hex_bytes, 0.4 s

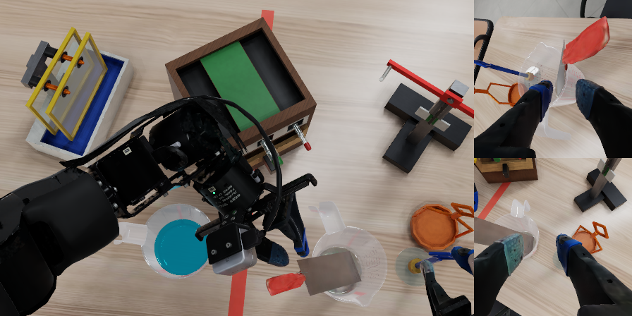R 210 601 70, -30 64 71, 92 -1 39, 28. L 67 688 86, 62 55 -56, -76 60 -26, 21. Camera 818, 0 96 29, 100 0 0

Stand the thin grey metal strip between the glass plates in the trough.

800800800800800800B317F980689380F805806C2E
